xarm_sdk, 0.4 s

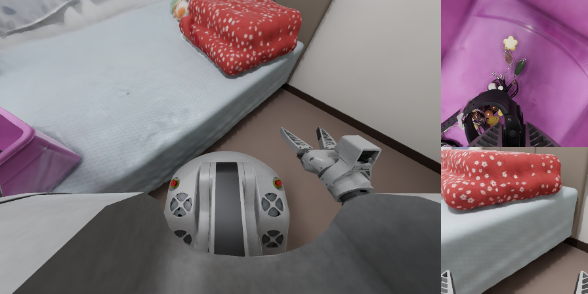R 287 -258 121, 94 0 -34, 0 -100 1, 119. L 181 758 89, 4 12 -99, -100 -6 -5, 18. Base. Head 0 62. Camera 35 25 482, 46 0 -89, 0 -100 0
right.set_servo_cartesian([287.1, -257.5, 120.7, 178.7, -70.0, 1.5])
right.set_gripper_position(843)
left.set_servo_cartesian([180.9, 758.0, 88.8, -177.3, 6.8, -86.0])
left.set_gripper_position(130)
base.move(0.0, 0.0, 0.0)
head.move(0.0, 62.4)

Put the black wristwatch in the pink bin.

right.set_servo_cartesian([287.1, -257.6, 120.5, 178.7, -70.0, 1.5])
left.set_servo_cartesian([180.6, 756.4, 70.5, -179.0, 6.2, -86.5])
left.set_gripper_position(30)
